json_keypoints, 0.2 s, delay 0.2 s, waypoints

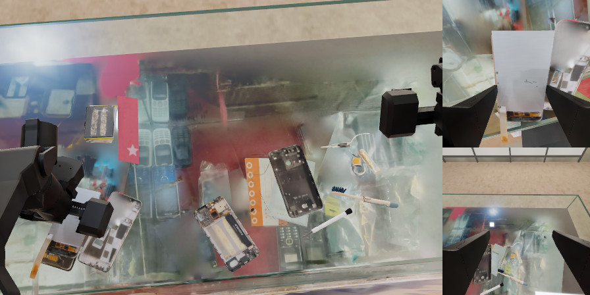R 345 -289 299, 78 3 -63, 3 -100 -1, 86. L 277 310 41, -3 0 -100, -34 -94 1, 64. Camera -6 49 920, 42 -4 -91, -9 -100 0
{"right": {"points": [251.9, -292.3, 374.0, 344.0, -236.1, 299.4, 346.7, -342.0, 298.2]}, "left": {"points": [280.3, 309.8, 160.5, 262.4, 270.1, 41.1, 290.8, 349.1, 40.1]}}

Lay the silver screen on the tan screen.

{"right": {"points": [251.9, -292.3, 374.1, 344.0, -236.0, 299.6, 346.7, -341.9, 298.3]}, "left": {"points": [279.0, 321.3, 160.2, 261.8, 285.2, 40.6, 288.6, 357.8, 39.9]}}
